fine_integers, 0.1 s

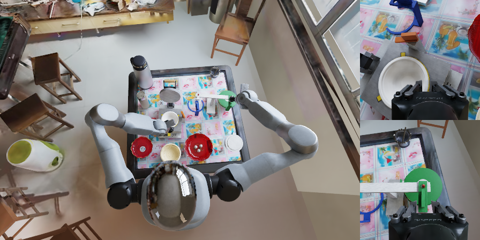R 550 -444 232, 42 -6 -90, -18 -98 -1, 32. L 434 0 98, 32 -28 -90, -92 -33 -22, 18. Camera 19 -27 1361, 34 -2 -94, -8 -100 0
55015,-44386,23231,30285,-2742,6817,3238,43372,-32,9777,24417,-17908,6746,1762

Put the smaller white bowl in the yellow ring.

55017,-44384,23228,30275,-2735,6820,3340,43380,-31,9787,24412,-17907,6743,2188
